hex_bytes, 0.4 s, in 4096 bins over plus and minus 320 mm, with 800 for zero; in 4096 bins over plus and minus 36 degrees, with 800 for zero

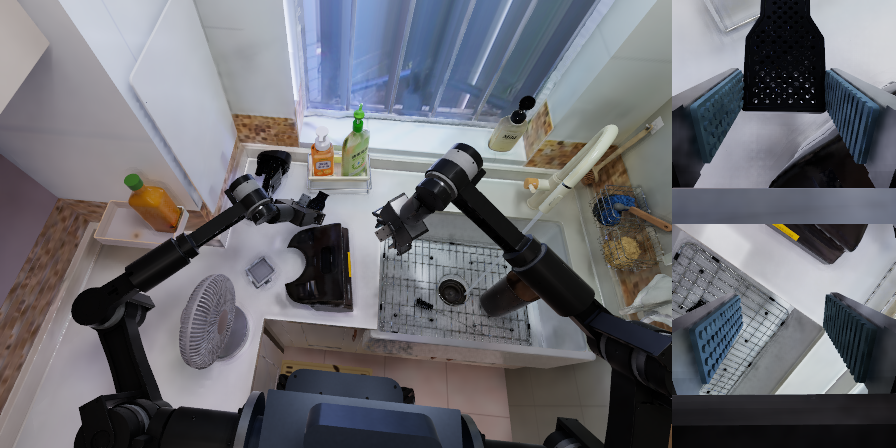R 141 817 387, -6 97 25, -51 -25 82, 53. L -62 980 546, 25 83 49, 89 1 -46, 50. Camera 1082, 1 89 45, 100 -1 0

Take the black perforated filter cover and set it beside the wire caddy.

8008008008008008005BB7716D58BA878793725790
